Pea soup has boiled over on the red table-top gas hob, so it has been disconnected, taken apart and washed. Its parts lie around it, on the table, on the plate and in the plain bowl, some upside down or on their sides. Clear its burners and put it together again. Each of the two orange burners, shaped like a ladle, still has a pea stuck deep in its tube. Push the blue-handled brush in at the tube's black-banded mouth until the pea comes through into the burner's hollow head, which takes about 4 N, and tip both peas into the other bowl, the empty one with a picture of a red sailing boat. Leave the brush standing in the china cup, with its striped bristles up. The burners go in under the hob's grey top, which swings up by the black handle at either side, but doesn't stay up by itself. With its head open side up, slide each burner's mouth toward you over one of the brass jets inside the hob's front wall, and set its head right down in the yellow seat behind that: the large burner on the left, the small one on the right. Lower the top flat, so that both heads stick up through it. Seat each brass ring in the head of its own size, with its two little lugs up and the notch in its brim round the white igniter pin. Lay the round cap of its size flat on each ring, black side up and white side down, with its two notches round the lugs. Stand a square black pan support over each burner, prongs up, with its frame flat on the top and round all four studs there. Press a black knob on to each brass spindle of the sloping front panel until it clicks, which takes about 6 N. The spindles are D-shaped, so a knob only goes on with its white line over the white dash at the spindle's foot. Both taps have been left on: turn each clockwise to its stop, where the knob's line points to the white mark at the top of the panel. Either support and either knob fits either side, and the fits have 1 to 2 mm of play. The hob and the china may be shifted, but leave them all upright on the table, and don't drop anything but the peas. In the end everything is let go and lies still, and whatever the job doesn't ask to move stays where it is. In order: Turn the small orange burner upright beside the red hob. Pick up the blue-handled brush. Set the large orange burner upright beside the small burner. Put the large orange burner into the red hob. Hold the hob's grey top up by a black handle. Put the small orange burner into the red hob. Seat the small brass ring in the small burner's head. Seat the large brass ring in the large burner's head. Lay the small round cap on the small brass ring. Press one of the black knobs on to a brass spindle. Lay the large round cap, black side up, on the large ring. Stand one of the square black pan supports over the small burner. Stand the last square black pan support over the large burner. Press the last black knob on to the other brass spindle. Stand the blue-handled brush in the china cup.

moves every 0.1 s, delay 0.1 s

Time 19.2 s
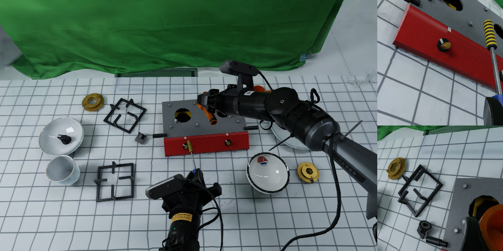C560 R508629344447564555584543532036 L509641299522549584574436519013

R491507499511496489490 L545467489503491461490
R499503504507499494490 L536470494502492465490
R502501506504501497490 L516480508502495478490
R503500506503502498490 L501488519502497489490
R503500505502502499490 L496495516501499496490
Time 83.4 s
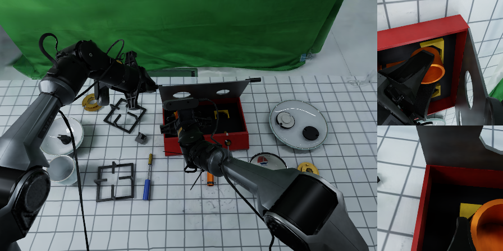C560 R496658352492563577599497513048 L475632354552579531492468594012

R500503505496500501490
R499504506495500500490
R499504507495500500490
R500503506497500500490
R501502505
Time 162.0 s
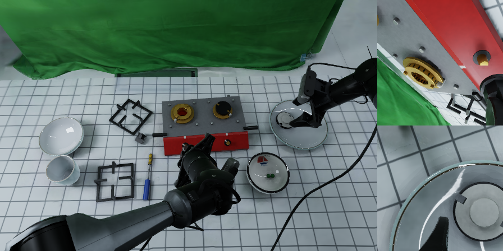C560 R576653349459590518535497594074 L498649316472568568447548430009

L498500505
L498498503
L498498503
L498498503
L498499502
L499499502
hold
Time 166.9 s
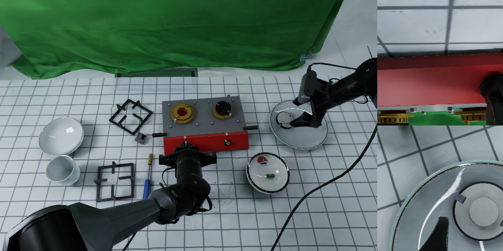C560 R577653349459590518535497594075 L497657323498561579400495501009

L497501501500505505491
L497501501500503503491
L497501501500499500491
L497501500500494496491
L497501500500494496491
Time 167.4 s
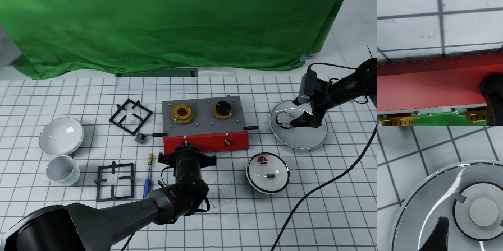C560 R577653349459590518535497594075 L497657323499561579400495503009

L499502500500496497491
hold
hold
hold
hold
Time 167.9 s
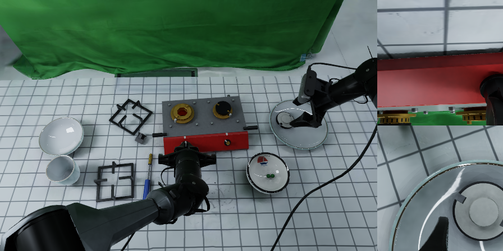C560 R577653349459590518535497594075 L497657323498561579400497500009

hold
hold
hold
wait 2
L499501500500500500529
L500500501500500501529
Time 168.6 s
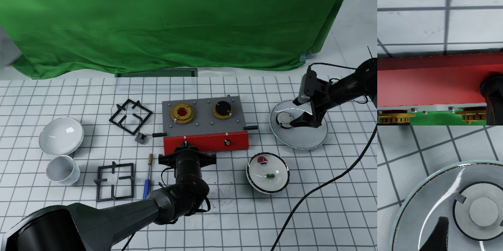C560 R577653349459590518535497594075 L497658323498561579400498499017

L500498499500500501520
L500495498
L499485489
L499475481
L499469475
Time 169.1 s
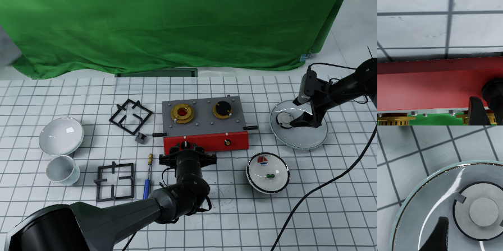C560 R577653349459590518535497594075 L498656322498561579400498499037

L498470472
L496481480
L495489488
L494495493
L494496494
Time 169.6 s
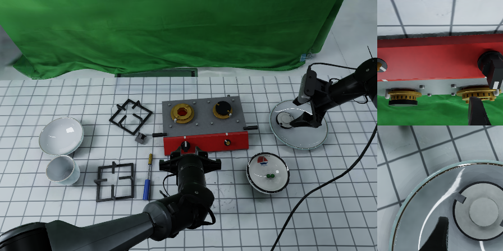C560 R577653349459590518535497594075 L499649316498561579400498498037

L495496494
L495496495
L496496496
L498498498
L499499499
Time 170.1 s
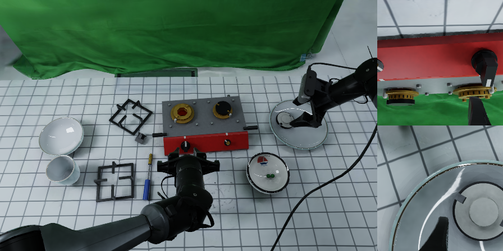C560 R577653349459590518535497594075 L498648315497561579400497499037

hold
hold
R498506500502500504500
R497511501504500509500
R495518502505500511500
R494522504506500511500
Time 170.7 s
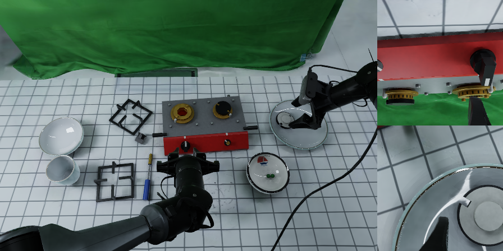C560 R576655348452586520535498594075 L498648315497561579400497499037

R492522505504500507500
R490520504503500504500
R493513503
R496507502
R498504501
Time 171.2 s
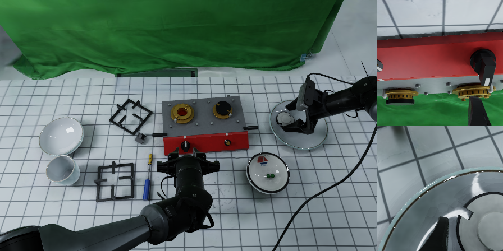C560 R574661350447581523536496593075 L498648315497561579400497499037

R498503500
R498503500
R498503500
R498502500
R498501500
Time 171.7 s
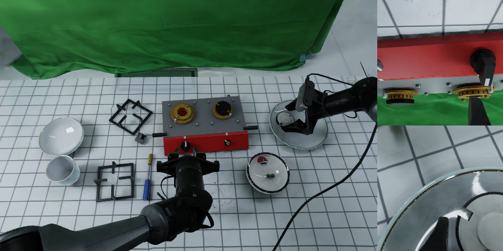C560 R574661350447581524536496593075 L498648315497561579400497499037

hold
hold
hold
hold
R500500500500500500460
R500500500500500500460
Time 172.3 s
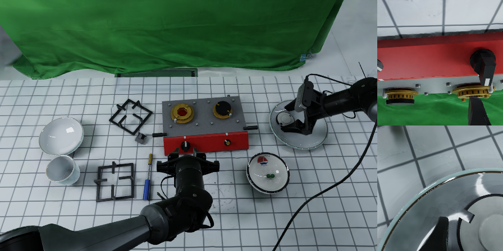C560 R573662350447581524536496593060 L498648315497561579400497499037

R500500500500500500460
R500500500500500500460
R500500500500500500460
R500500500500500500460
hold
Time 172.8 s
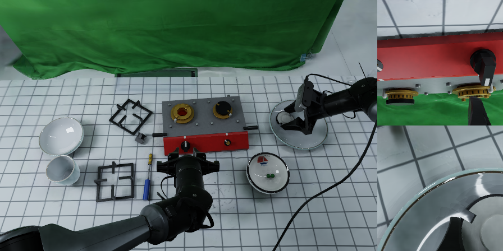C560 R573662350447581524536496593058 L498648315497561579400497499037

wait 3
R500486499 L499497502499494493538
R500472499499500500490 L499494505497488487538
R491461501495508505490 L500489509495479477523
R483453503492516510490 L502483513494473470500
R474458504487524515490 L503481513493470467500
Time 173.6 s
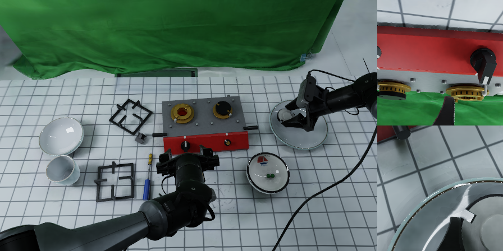C560 R572654351446580524542502591058 L498646316495565576403514481075

R468464505484529519490 L504481513492470466500
R466468505481531522490 L504482512491470466500
R467470504480532523490 L505482512491470466500
R469470505479531523490 L505482512490469466500
R471469506479531523490 L505481512490469466500
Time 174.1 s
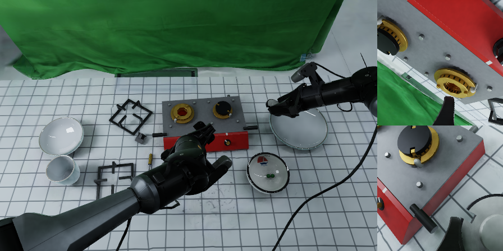C560 R560644353436571529570538561058 L499640321496576565434547441075

R472469506477529524490 L505481512489469466500
R473469505477529524490 L506480512489470466500
R475469504476527524490 L508479513488470465500
R476469504476526524490 L509479514488471465500
R477469503475525525490 L510479514487471465500
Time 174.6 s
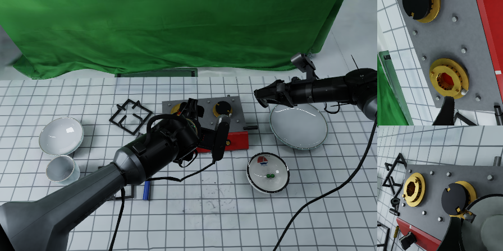C560 R550636355427560533567574512058 L501633325507586551488552415075

R477469503474524525490 L509479514486471466500
R479469502474523526490 L509480514485471466500
R480469502473522526490 L509482514483471467500
R481469501473521526490 L509484515482472467500
R482469501473520526490 L509484516481473467500
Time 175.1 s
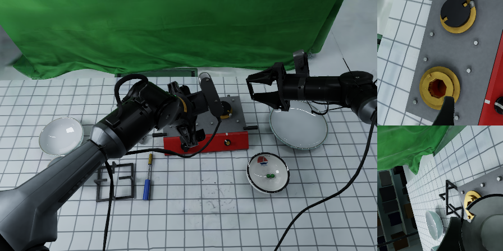C560 R541628355421548538534586462058 L504626329528588539542526413075

R483469500472519527490 L509484517480473467500
R484470500472519527490 L509482517480473467500
R486472499474516526490 L509483517479474468500
R488473499476514524490 L509483517478475468500
R491477499481511519490 L509485517476476468500
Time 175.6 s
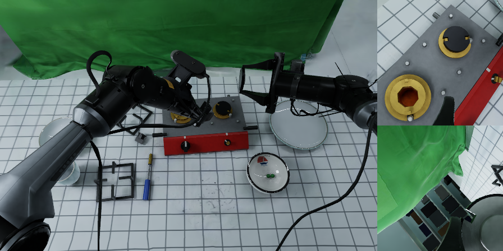C560 R534621354417535543492568427058 L507620334552580529572478434075

R493480499485508515490 L508485517475477468500
R496485499492505509490 L507485518474478468500
R498488499497502505490 L506484520474479468500
R499490499 L506484520473481468500
R500490499 L506484520472483467500
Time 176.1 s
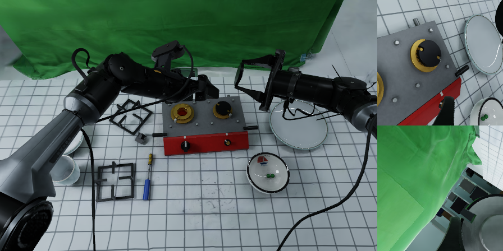C560 R533619354416531545478556420058 L510615339575562522566430473075

R500491499 L507484519472486466500
R500491499 L507484519472489466500
R500492499 L509484522475492467500
R500494499 L512484523477493469500
R499496499 L518489520485495478500
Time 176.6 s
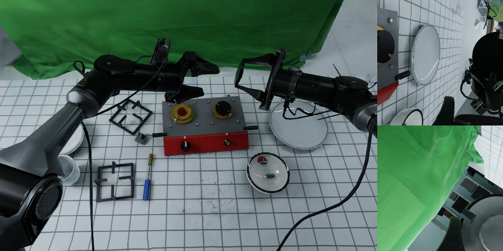C560 R533617354416530545478557421058 L514611347593532517529405514075

R499497500 L524494517492497487500
L518497510497499494500
L511498506499499497500
L503497506
L500497506
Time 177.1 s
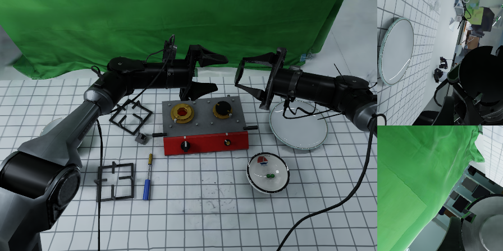C560 R532616354416530545478557421058 L520610349596523516519404521075

L500497506
L500498506
L500498505
L500499503
hold
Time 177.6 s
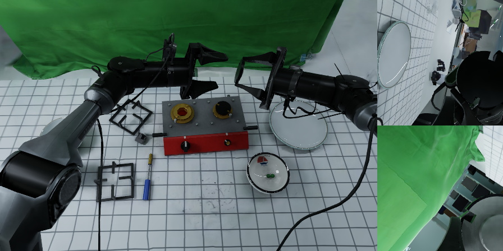C560 R532616354416529545478557421058 L520609351596522518518404522075

hold
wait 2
L511502503500499501500
L522505506500498501500
L527507507500497501500
L527509505
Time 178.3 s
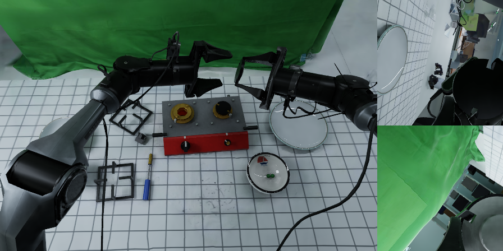C560 R532616354416529545478557421058 L526610353596521520517404522075

L522508505
L518506505
L510505503
L505504501
L501503500
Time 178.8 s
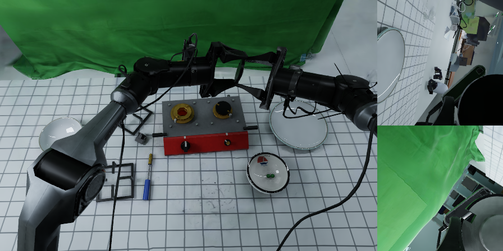C560 R532616354416529545478557421058 L532612355595522521517404523075

L500502500
L500502500
L500502499
L500502499
hold
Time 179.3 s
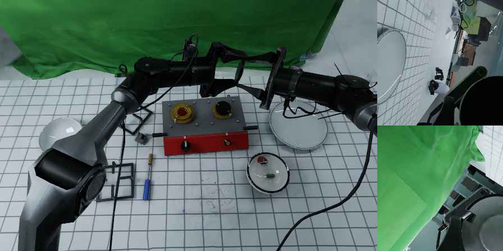C560 R532616354416529545478557421058 L532612355595523521518404523075

hold
hold
L500500500500500501460
L500500500500500501460
L500500500500500500460
